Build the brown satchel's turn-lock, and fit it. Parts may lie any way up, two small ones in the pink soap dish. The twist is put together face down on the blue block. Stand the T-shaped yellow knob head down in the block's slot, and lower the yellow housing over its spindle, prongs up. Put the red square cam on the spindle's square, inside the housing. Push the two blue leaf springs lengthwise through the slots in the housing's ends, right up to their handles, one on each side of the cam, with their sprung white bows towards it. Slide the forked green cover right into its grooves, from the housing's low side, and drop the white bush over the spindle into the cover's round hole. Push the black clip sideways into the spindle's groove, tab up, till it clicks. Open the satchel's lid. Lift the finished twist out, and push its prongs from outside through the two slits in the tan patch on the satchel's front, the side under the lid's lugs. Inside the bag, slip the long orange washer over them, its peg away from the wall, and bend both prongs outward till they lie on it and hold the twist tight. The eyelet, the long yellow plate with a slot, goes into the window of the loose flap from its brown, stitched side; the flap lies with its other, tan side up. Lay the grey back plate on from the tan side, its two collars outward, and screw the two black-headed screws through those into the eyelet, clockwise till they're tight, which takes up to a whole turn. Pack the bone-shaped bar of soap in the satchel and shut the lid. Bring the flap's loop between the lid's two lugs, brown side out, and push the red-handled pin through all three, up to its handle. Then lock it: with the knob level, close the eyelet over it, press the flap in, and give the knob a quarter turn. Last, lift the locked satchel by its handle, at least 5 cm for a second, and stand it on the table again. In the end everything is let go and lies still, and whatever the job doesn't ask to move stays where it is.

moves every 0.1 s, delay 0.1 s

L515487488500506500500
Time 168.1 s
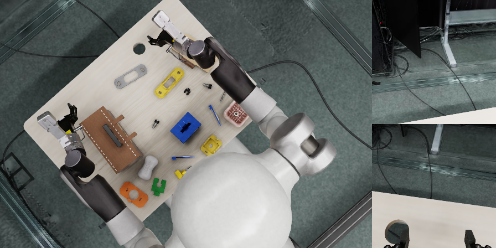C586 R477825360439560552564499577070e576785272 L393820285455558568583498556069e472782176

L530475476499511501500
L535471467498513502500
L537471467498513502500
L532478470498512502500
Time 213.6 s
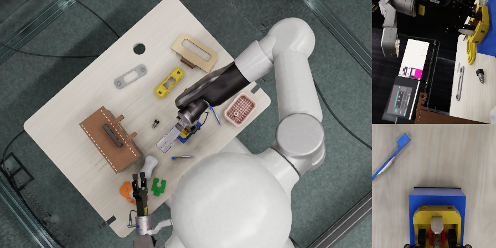C586 R505842271491598485427503568028e570742321 L463828229488499599523597503060e486762125

R500500499500500500495
hold
hold
hold
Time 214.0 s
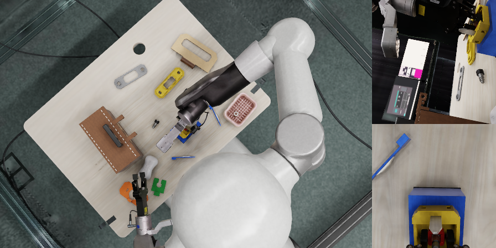C586 R505842271491598485427503568023e570741322 L463828229488499599523597503060e486762125

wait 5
R500483500
R500467500
R502462506500494501500
R507466511501487501500
R510473517503483501500
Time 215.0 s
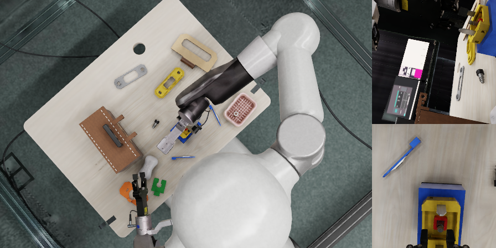C586 R506831271492598484422504563023e571735324 L463828229488499599523597503060e486762125

R511477518503482501500
R512481519503482501500
R512482518503482501500
R512487517503482500500
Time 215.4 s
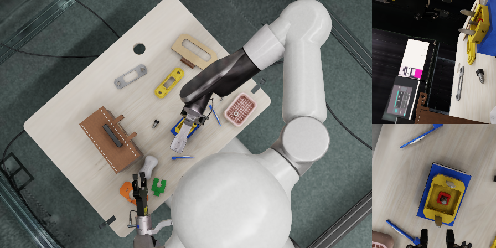C586 R511822277494599485409501540023e573722327 L463828229488499599523597503060e486762125

R512491517503482500500
R513497517503482500500
R514502516503482500500
R514509516503482500500
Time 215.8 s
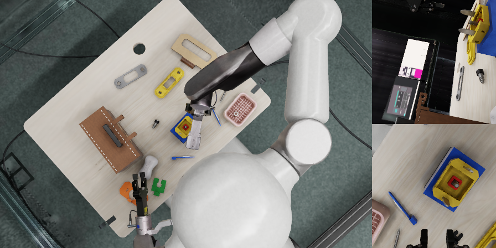C586 R516820283498599487401499514023e575714327 L463828229488499599523597503060e486762125

R514515516502482500500
R515521516502483499500
R515526516503483499500e505514500
R513527513502484500500e507519500
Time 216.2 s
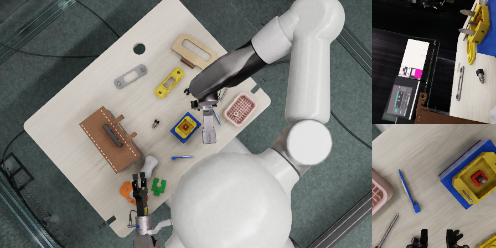C586 R521826289500600491401499487023e576713327 L463828229488499599523597503060e486762125

R514526508501487499500
R510521508501490499500
R506512505500494499500e506512499
R505510505501495499500e510514499
